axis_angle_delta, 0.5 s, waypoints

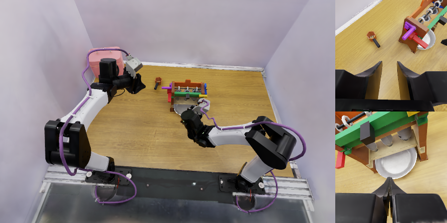R 318 -47 86, 94 4 -33, -9 -92 -37, 0. L 389 183 211, 64 -66 -38, -72 -69 -3, 30. Camera -171 36 843, 54 2 -84, 6 -100 2

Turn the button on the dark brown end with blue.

right position: -0.6 -0.1 -2.7; rotation: -0.99 0.09 -0.07 15.6
left position: 0.0 -0.2 -0.8; rotation: -0.82 0.45 -0.36 1.7; gripper: 3.0
